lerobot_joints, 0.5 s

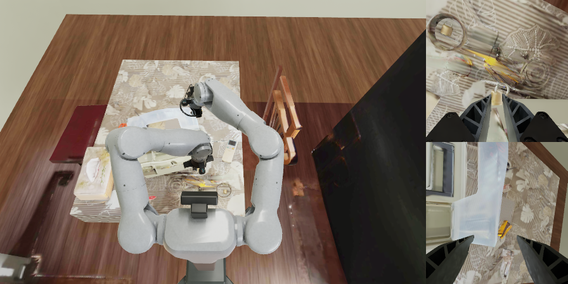R joints 25 -81 -21 -58 43 21 54, 588 77 337, 40 37 -84, 83 23 50, 54. L joints -38 -79 46 -106 -31 -3 -53, 347 39 150, 2 6 -100, -32 95 5, 14. Camera -165 -40 1253, 52 0 -86, 1 -100 0
{"right_j1.pos": 24.6, "right_j2.pos": -81.0, "right_j3.pos": -20.8, "right_j4.pos": -57.8, "right_j5.pos": 42.9, "right_j6.pos": 20.7, "right_j7.pos": 54.2, "right_grip.pos": 69, "left_j1.pos": -38.2, "left_j2.pos": -79.2, "left_j3.pos": 45.8, "left_j4.pos": -106.3, "left_j5.pos": -30.6, "left_j6.pos": -2.9, "left_j7.pos": -53.3, "left_grip.pos": 18}

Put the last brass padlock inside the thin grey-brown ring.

{"right_j1.pos": 24.6, "right_j2.pos": -81.0, "right_j3.pos": -20.8, "right_j4.pos": -57.8, "right_j5.pos": 42.9, "right_j6.pos": 20.7, "right_j7.pos": 54.2, "right_grip.pos": 69, "left_j1.pos": -17.9, "left_j2.pos": -100.4, "left_j3.pos": 39.8, "left_j4.pos": -93.9, "left_j5.pos": -26.9, "left_j6.pos": 6.7, "left_j7.pos": -47.3, "left_grip.pos": 0}
